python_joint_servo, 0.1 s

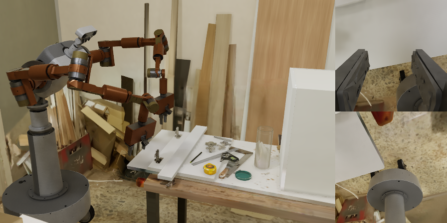R joints 59 57 -34 -69 124 75 66, 761 -279 119, -23 9 -97, -40 -92 1, 84. L joints 127 -74 -145 -78 -104 59 -57, 766 112 120, -1 0 -100, -27 -96 0, 29. Base. Camera 1359 -1706 877, -28 90 -34, 95 30 0
right.servo_j([1.034, 0.996, -0.595, -1.209, 2.164, 1.302, 1.158])
right.gripper.move(0.084)
left.servo_j([2.221, -1.288, -2.526, -1.356, -1.824, 1.037, -1.003])
left.gripper.move(0.029)
base.move(0.000, 0.000, 0.000)

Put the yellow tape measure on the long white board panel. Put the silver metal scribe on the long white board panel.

left.gripper.move(0.028)
base.move(0.010, 0.002, 0.000)
